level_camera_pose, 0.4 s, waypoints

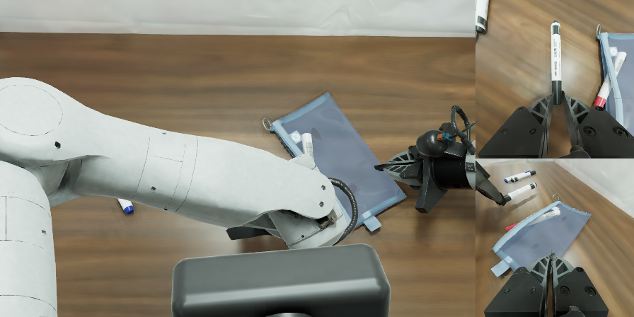R 233 934 402, -66 70 28, 39 0 92, 0. L 38 929 329, -13 94 30, 86 -4 52, 15. Camera 966, 0 91 41, 100 0 0
R558734351434570528539500592000 L509732332487594530586496552015

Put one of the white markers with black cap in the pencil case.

L522733316523590536595471512000
